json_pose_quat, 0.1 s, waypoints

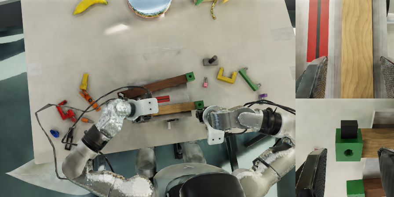R 218 -102 134, 19 0 -98, -4 100 -1, 40. L 246 86 114, 2 -58 -81, -100 -3 0, 42. Camera 176 101 833, 16 -2 -99, -10 -99 0
{"right": {"position": [0.218, -0.102, 0.134], "rotation": [0.095, -0.022, 0.995, -0.002], "gripper": 0.040}, "left": {"position": [0.246, 0.086, 0.114], "rotation": [0.214, 0.684, -0.661, 0.220], "gripper": 0.042}}

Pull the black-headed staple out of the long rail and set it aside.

{"right": {"position": [0.219, -0.102, 0.134], "rotation": [0.094, -0.019, 0.995, -0.003], "gripper": 0.041}, "left": {"position": [0.245, 0.083, 0.101], "rotation": [0.210, 0.684, -0.664, 0.216], "gripper": 0.044}}
